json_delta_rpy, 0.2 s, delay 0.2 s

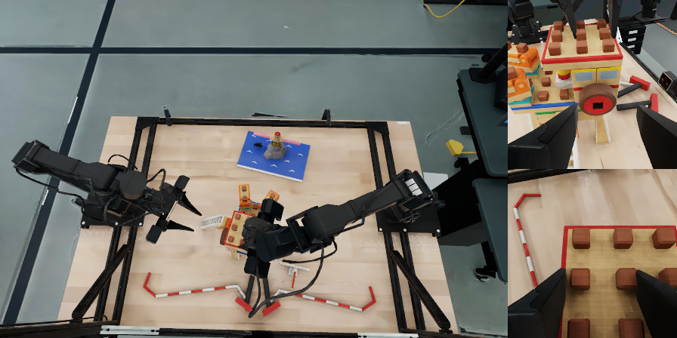R -132 39 234, 18 68 -71, 97 -24 1, 45. L -93 184 236, -31 -86 -41, -94 34 0, 42. Camera -307 13 1034, 42 1 -91, 2 -100 0

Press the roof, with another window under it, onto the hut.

{"right": {"position": {"x": -0.5, "y": -3.0, "z": 2.2}, "rotation": {"roll": 0.2, "pitch": 0.0, "yaw": 0.0}, "grip": 0.73}, "left": {"position": {"x": -9.0, "y": -4.0, "z": -2.3}, "rotation": {"roll": 2.9, "pitch": -3.6, "yaw": -2.3}, "grip": 0.40}}
